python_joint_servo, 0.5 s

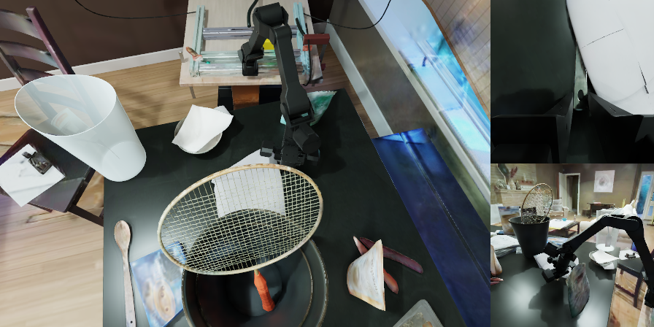R joints 19 121 78 -26 12 29, 449 116 14, 40 -9 -91, -22 -98 0, 17. Camera 826 -6 834, -44 -2 -90, 1 100 -2
arm.servo_j([0.331, 2.113, 1.367, -0.455, 0.214, 0.510])
arm.gripper.move(0.017)

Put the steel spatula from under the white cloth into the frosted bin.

arm.servo_j([0.438, 2.123, 1.637, -0.804, 0.299, 0.834])
arm.gripper.move(0.012)
